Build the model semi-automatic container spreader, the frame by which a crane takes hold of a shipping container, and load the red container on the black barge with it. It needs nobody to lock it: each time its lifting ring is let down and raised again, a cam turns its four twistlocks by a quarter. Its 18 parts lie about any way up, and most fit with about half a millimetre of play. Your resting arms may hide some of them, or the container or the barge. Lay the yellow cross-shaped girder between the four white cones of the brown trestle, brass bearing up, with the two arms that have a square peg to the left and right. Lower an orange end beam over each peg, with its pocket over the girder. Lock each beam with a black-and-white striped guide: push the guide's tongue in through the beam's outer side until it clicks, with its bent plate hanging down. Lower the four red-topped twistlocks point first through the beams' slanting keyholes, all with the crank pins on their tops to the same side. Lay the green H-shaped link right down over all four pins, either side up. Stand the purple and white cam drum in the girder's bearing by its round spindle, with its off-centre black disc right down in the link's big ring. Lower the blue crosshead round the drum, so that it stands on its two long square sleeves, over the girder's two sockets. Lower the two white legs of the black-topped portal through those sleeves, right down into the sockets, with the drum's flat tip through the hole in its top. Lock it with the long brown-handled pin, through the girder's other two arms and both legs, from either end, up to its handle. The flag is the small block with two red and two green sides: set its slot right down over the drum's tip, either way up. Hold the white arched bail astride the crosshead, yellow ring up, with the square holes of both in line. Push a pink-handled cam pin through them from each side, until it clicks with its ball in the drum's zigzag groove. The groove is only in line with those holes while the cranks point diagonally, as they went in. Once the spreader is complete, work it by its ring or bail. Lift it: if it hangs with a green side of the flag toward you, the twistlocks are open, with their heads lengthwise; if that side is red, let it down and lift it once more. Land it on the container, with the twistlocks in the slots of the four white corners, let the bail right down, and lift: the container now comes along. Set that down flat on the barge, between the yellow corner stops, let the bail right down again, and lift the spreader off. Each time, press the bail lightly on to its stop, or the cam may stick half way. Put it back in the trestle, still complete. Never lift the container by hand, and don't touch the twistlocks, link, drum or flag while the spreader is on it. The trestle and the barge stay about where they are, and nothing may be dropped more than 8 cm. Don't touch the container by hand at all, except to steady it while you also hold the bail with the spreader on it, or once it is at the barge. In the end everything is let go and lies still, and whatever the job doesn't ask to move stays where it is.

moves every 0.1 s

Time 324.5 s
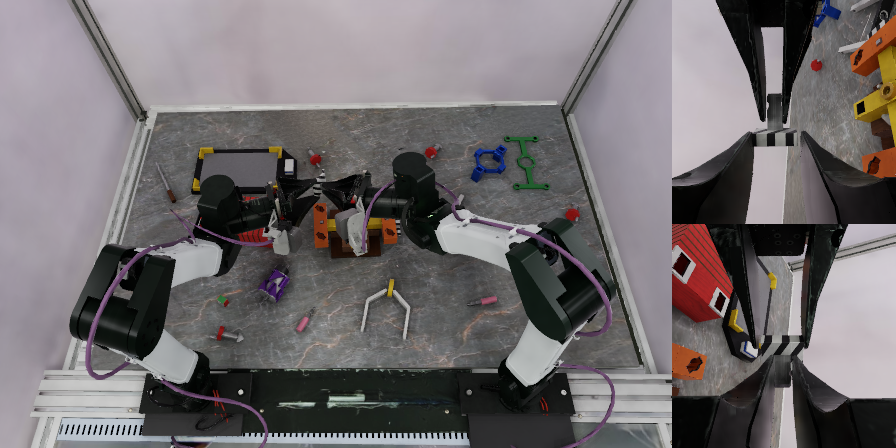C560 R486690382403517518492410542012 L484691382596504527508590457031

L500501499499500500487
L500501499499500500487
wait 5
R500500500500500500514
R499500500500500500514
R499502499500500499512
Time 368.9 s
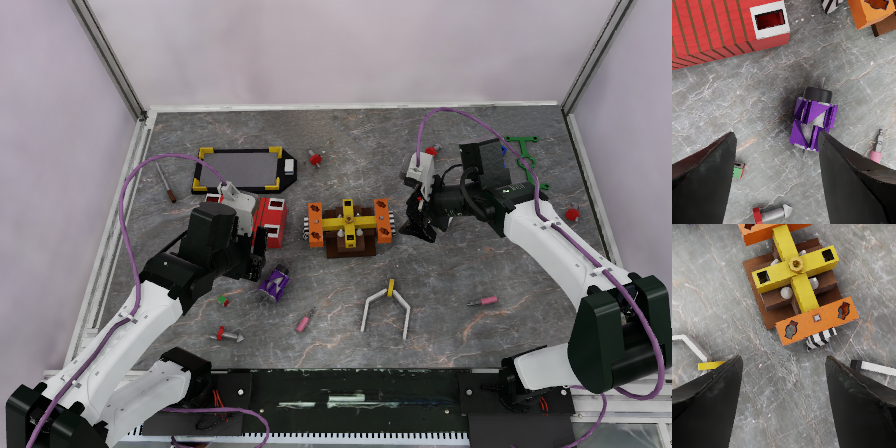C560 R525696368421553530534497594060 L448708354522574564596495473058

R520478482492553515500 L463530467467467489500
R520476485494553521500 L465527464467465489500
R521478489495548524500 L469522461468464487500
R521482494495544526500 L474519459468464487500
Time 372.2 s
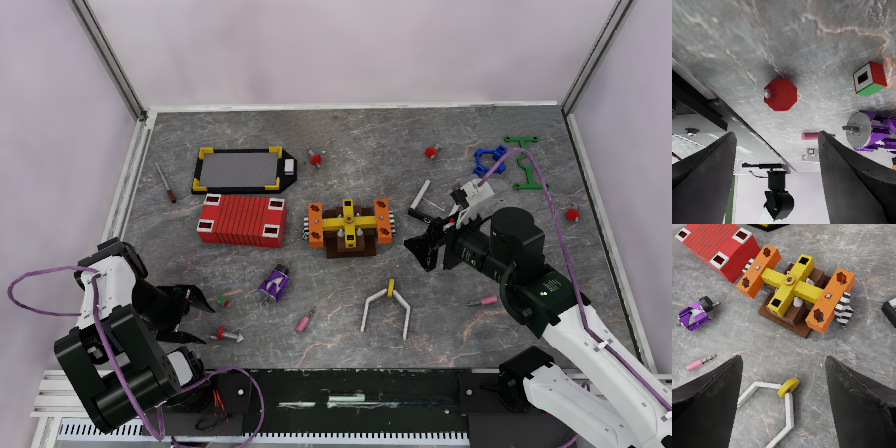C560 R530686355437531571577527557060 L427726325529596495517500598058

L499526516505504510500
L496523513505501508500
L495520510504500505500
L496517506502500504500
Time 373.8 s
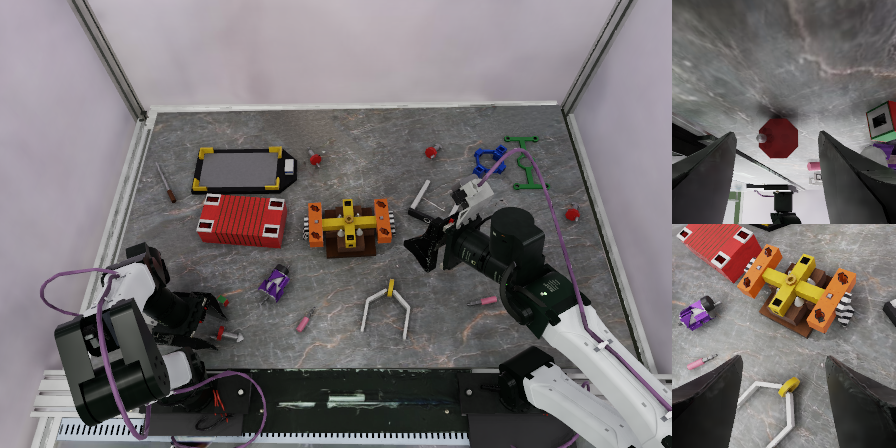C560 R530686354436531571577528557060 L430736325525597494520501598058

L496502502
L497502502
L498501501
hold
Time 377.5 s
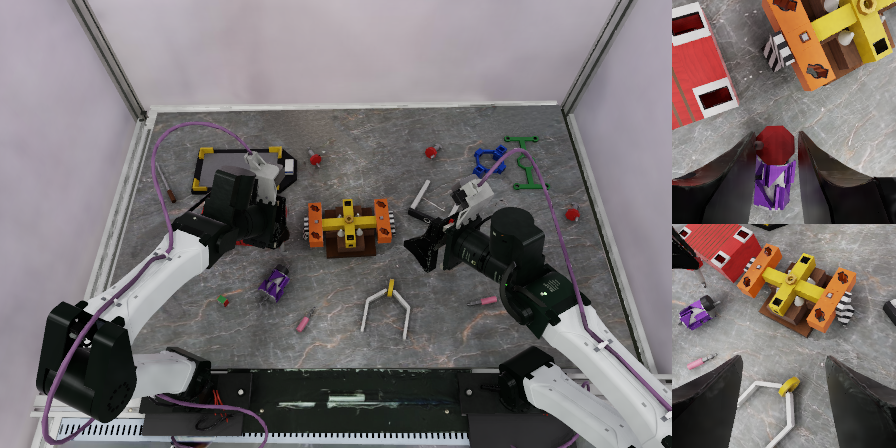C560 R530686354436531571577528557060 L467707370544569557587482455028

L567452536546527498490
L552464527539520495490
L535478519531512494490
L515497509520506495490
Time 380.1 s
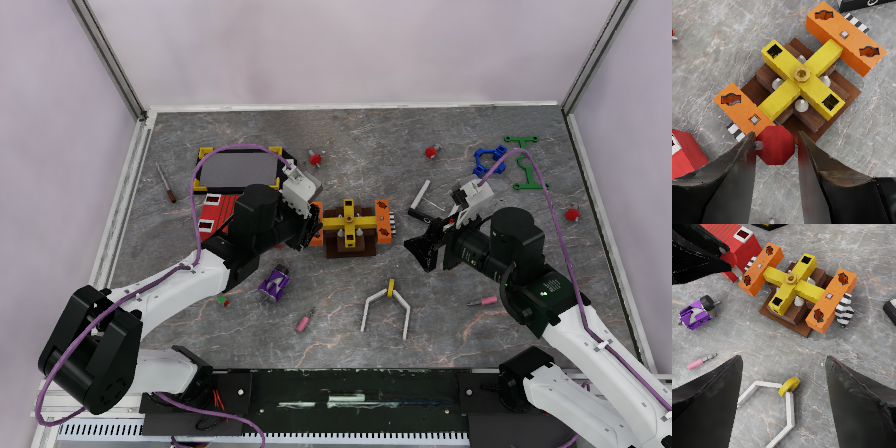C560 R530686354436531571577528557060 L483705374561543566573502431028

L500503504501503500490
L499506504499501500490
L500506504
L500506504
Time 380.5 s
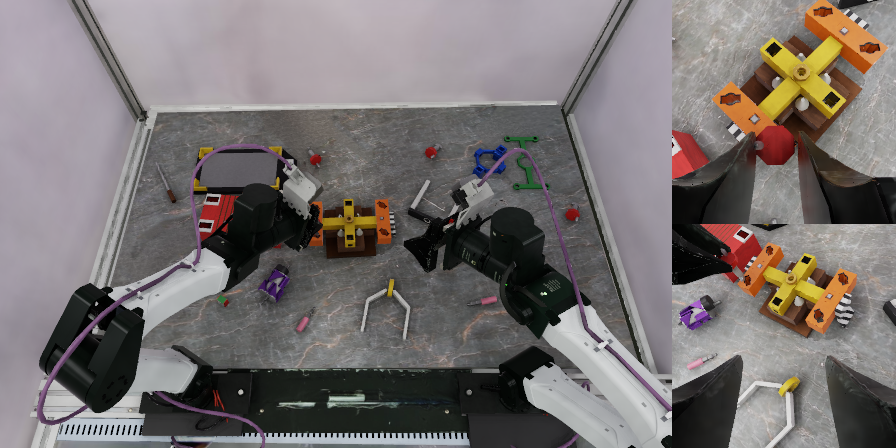C560 R530686354436531571577528557060 L482706374562544565572502430028

L500505504
L500504504
L500503504
L500502504
L499502503
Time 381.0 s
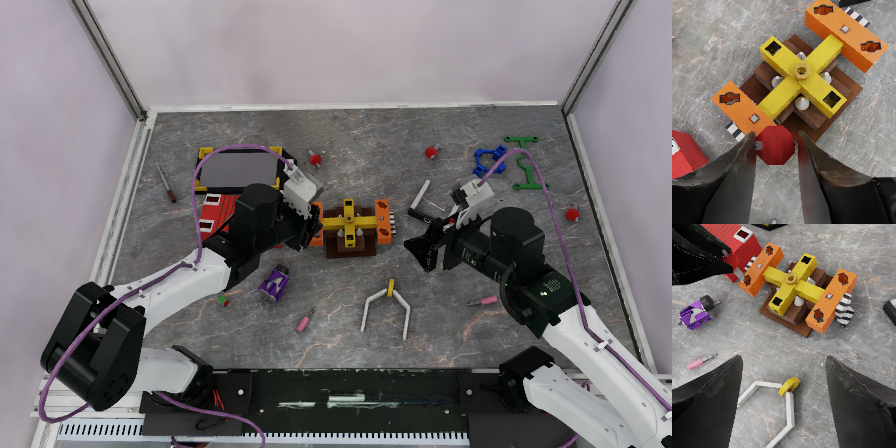C560 R530686354436531571577528557060 L483706374562544565572502430028

L499502503
L499502503
L500502502
hold
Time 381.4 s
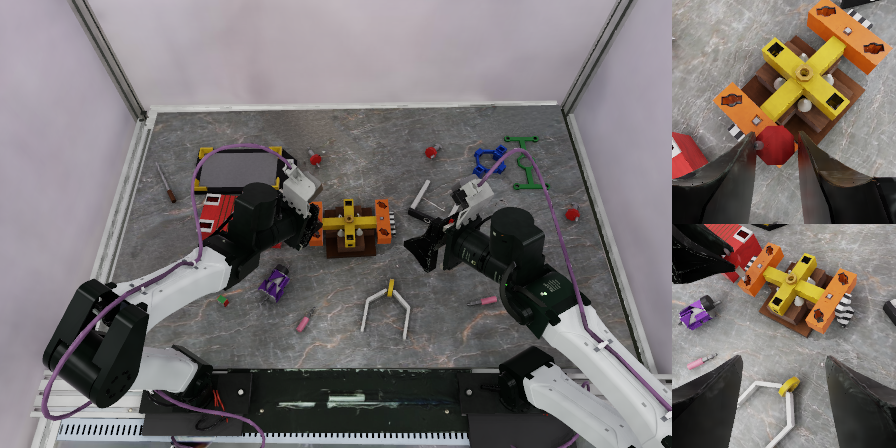C560 R530686354436531571577528557060 L482707375562544565572502430028

hold
hold
hold
L500504501499500501490
L500507501
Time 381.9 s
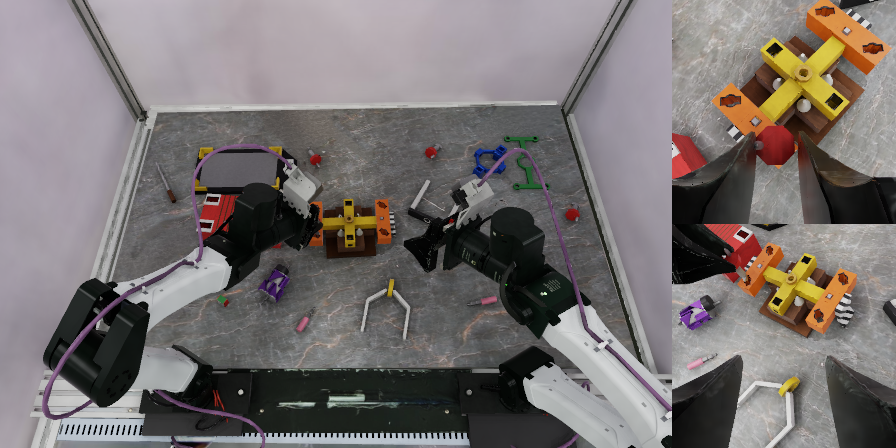C560 R530686354436531571577528557060 L483707375562544565571501430028

L500507501
L500507501498500501490
L499507501498500502490
L500506502
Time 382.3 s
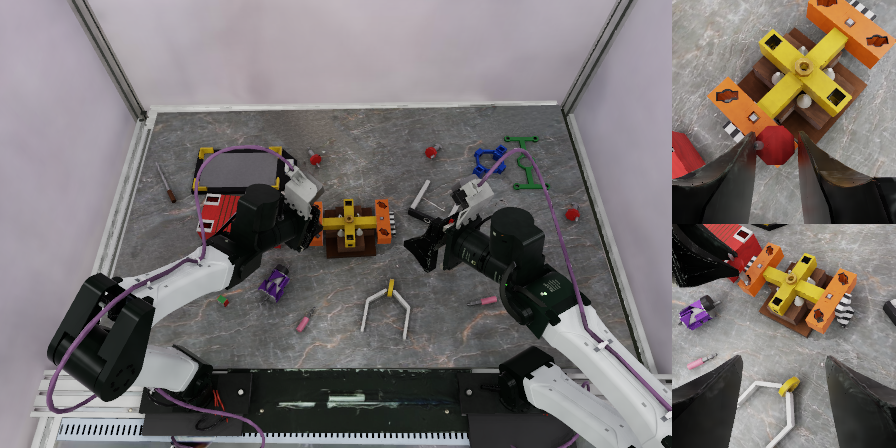C560 R530686354436531571577528557060 L483710375562546564571501430028

L500506502498500502490
L500506502
L501505501
L501504501
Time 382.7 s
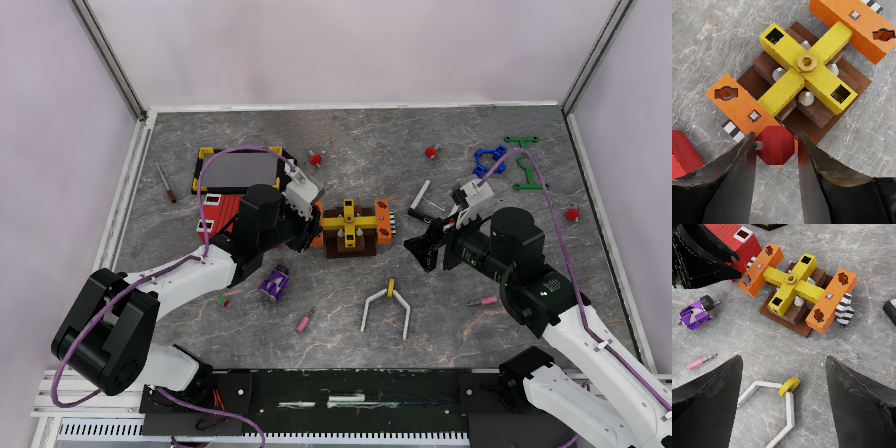C560 R530686354436531571577528557060 L482712376561547563572501430028

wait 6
L501498500
L501498501
L501498501
L501498500
L501498500
L503497501501500499509
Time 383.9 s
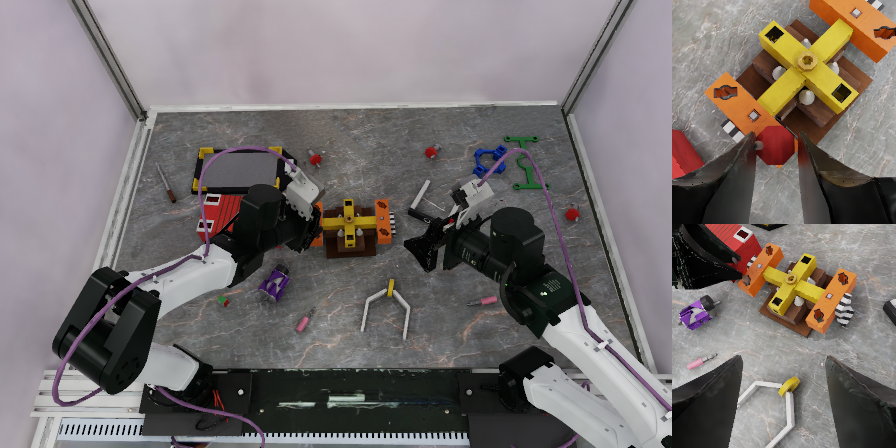C560 R530686354436531571577528557060 L482712376561548563572501430028

L506496502503501498500
L506500502503501498500
L505503502503500498500
L504505502503500498500
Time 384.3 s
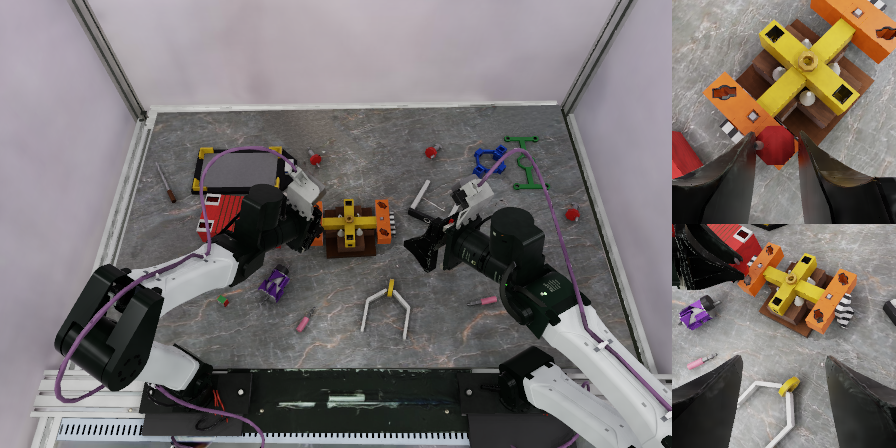C560 R530686354436531571577528557060 L483713376561548563571501430028

L503506501503500498500
L502508500503500498500
L502510500503500499500
L501510498502500499500
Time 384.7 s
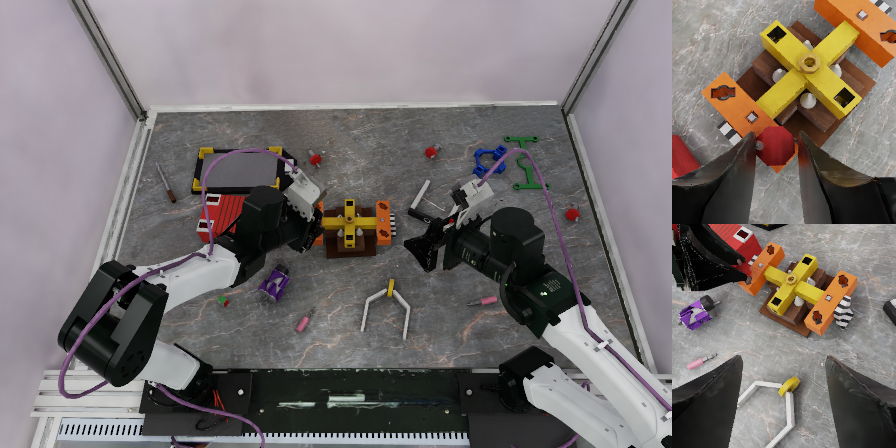C560 R530686354436531571577528557060 L483714377562547563571501430028

L500513497500500500500
L499516495499500501500
L498517494
L498517494
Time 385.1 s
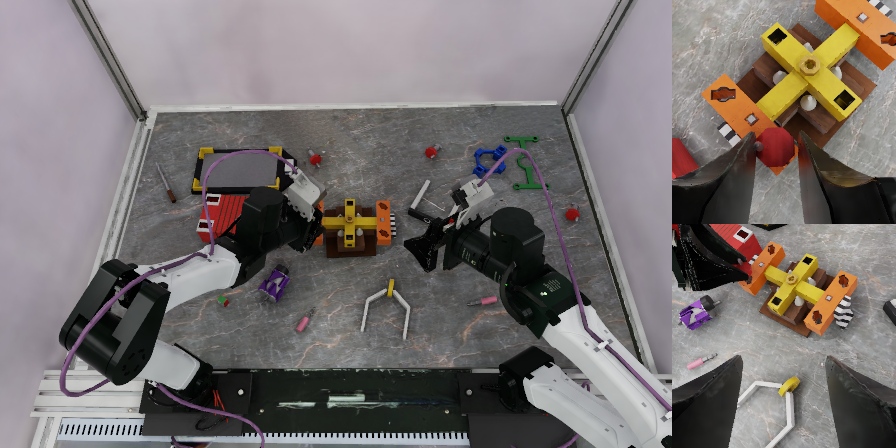C560 R530686354436531571577528557060 L483714377562546564571501430028

L498517494498500502500
L498517494497500502500
L498517494497500502500
L497516493497500502500
L497516493497500502500
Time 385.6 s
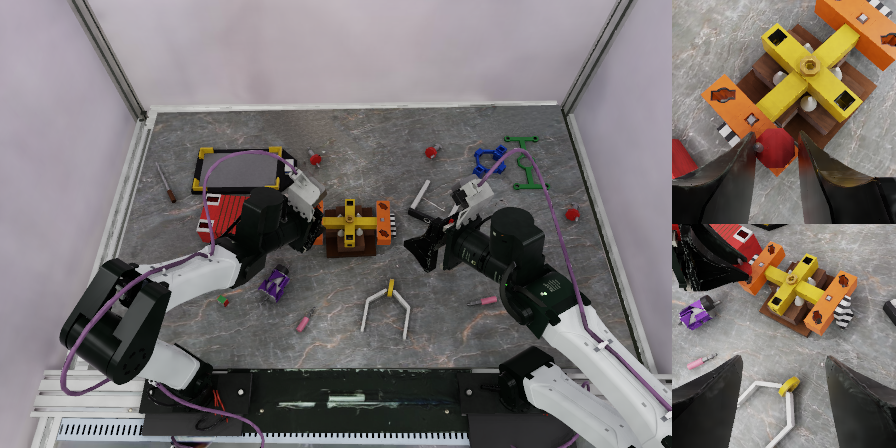C560 R530686354436531571577528557060 L483714377562545564571501430028

L497516493497500502500
L497516493497500502500
L497516493497500502500
L497515493496500503500
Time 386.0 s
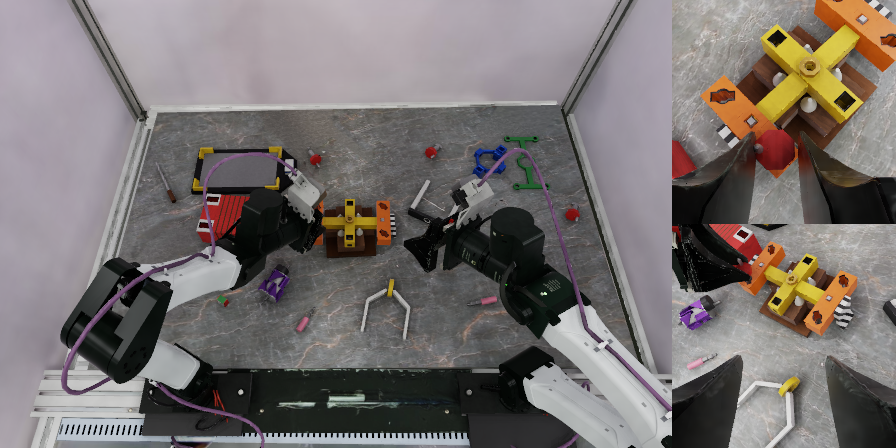C560 R530686354436531571577528557060 L484715377563544564571502430028

L497515493496499503500
L496515493496499503500
L496515493496500503500
L497514493495500503500
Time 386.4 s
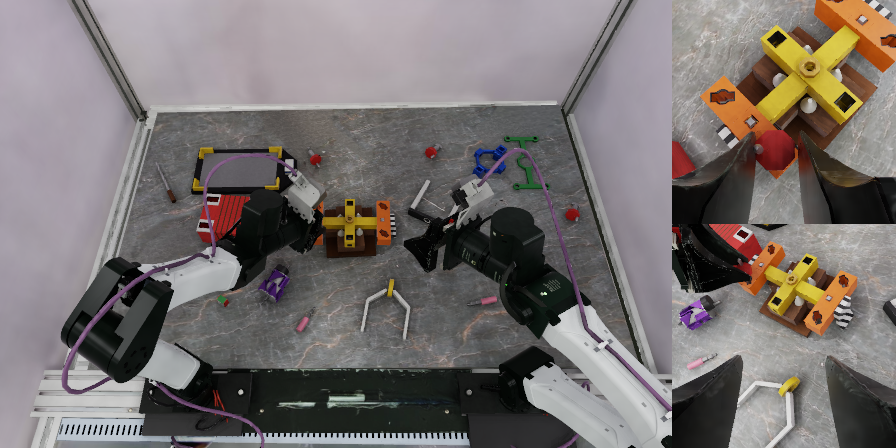C560 R530686354436531571577528557060 L484715377563544565571502430028

L497514493495500503500
L496514493495500503500
L496514493495500503500
L496514493495500503500
L496514493495500503500
L496512493496500503500
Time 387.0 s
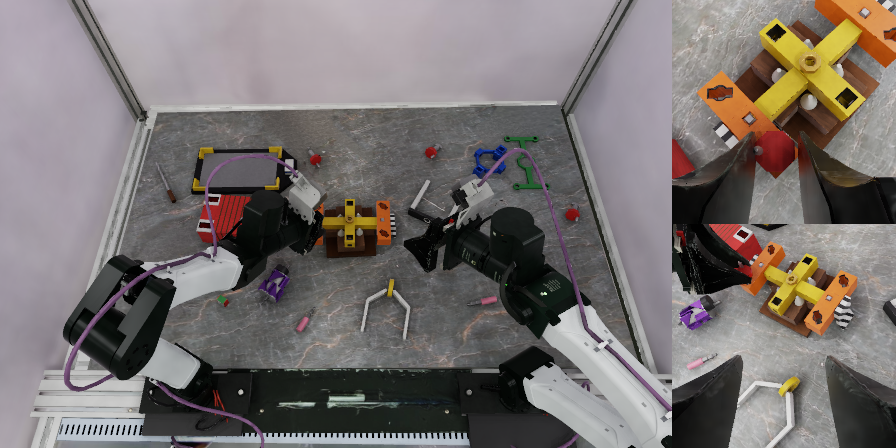C560 R530686354436531571577528557060 L484716377562545564571502430028

L497508494497500502500
L498496499
L499494500
L499495500
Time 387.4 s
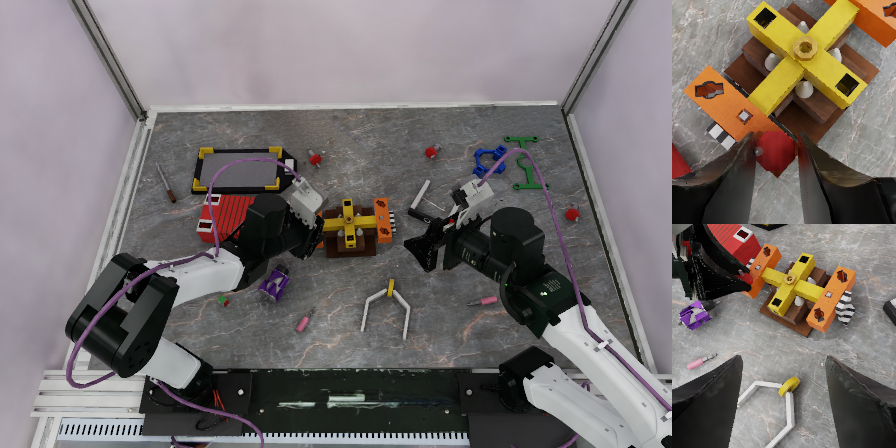C560 R530686354436531571577528557060 L483720375561549562571501429028

L499495500
L499495501
L499495501
L499496501
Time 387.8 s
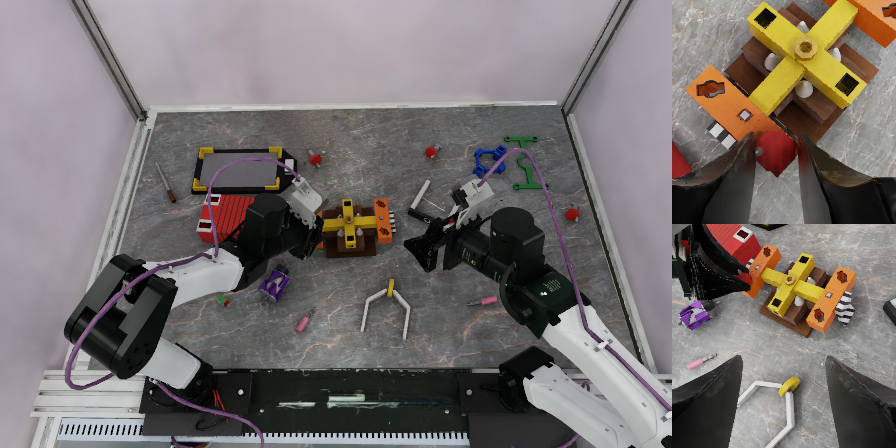C560 R530686354436531571577528557060 L483719375561549562571501429028

L500496501
L500497501
L500497501
R506494513505503500488 L500499501500500500532
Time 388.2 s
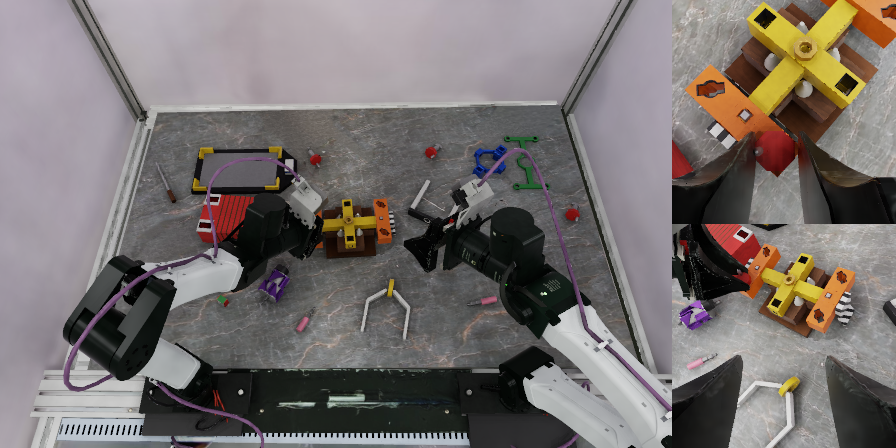C560 R530686354437531571577528557059 L483719375561549562571501429032

R512488525511507501488 L500501500500501500532
R523493543512513500491 L501499502501501500524
R530500556513517499500 L503498504
R542509564512521497500 L499493501503500498500
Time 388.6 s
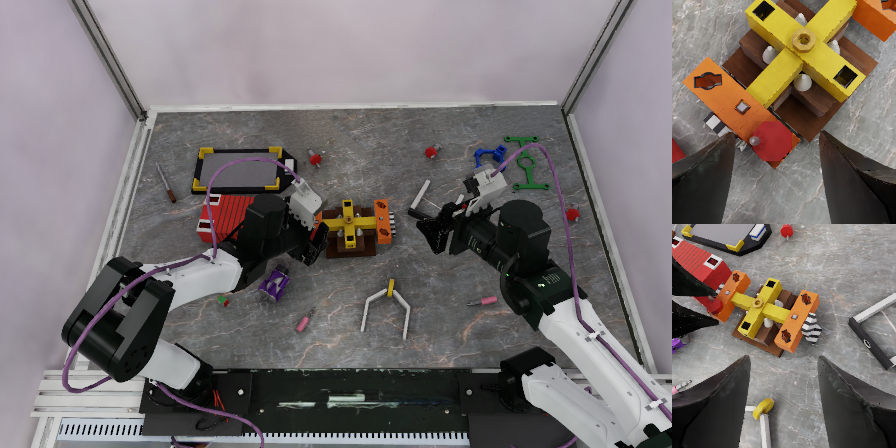C560 R537687365447526580584525548048 L482720374561551561570501429059

R550515566512524495500 L496489499504500498500
R559517561511525494500 L491484488504501496500
R565512556513525494500 L489478481504502494500
R571510549514525493500 L486461480501505486500
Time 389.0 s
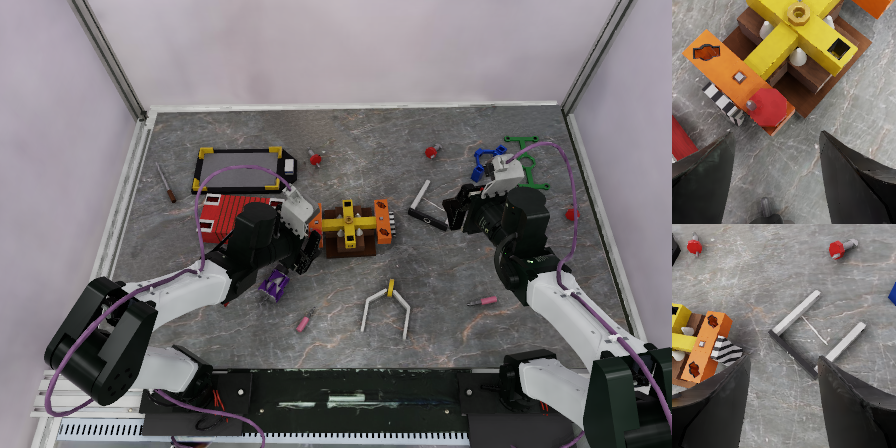C560 R553698381468529590594520527048 L479719369561551561571500429059

R575513543513525492500 L486448482498508479500
R578515532511525491500 L484446489492508475500
R580515526511525491500 L486454490487510474500
R581514516510526490500 L491460497490510478500
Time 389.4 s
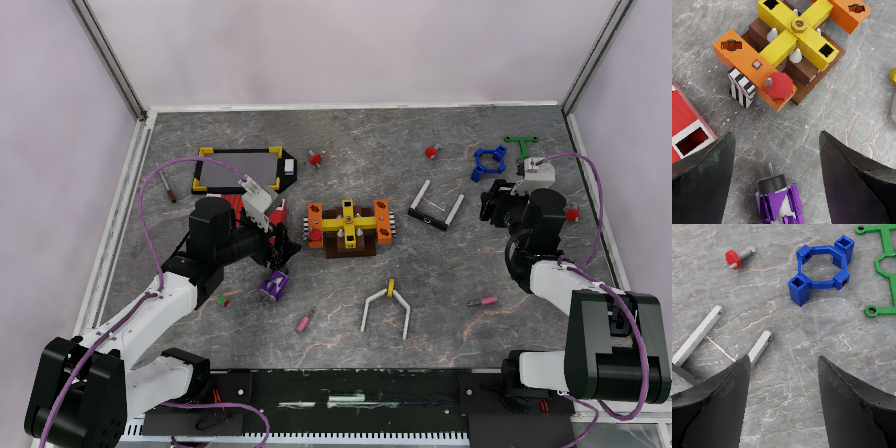C560 R577708391495527596599514502048 L469707365569542559569485430059

R583515509510526490500 L494457505496508481500
R582516499508526490500 L502462507502507486500
R583515492508526489500 L507469506504506490500
R577515484506524489500 L509474505505506493500
